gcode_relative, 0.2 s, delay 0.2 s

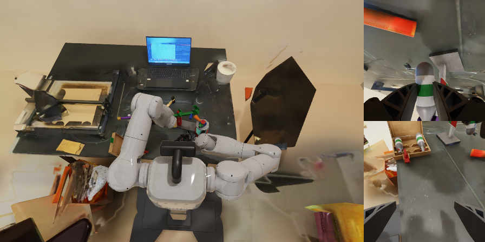R 284 34 96, 16 72 -67, 97 -22 0, 85. L 474 254 107, 36 63 -69, -92 34 -17, 26. Camera -198 -22 1261, 50 2 -86, 5 -100 1

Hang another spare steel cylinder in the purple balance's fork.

T1 G91 G1 X0.0 Y0.0 Z0.0 A0.0 B0.0 C0.0 S86.1
T2 G91 G1 X-0.6 Y5.9 Z-5.6 A5.3 B0.7 C0.4 S0.0
